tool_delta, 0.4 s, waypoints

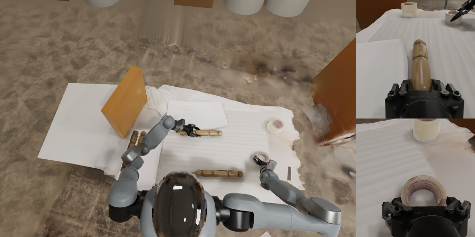R 611 1336 347, 29 74 60, 90 0 -44, 93. L 172 1331 544, 82 57 -1, -1 0 -100, 48. Camera 1360, 0 89 45, 100 0 0

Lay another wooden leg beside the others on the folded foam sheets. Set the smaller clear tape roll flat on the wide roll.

R504499498500500500459 L507500495500502501457
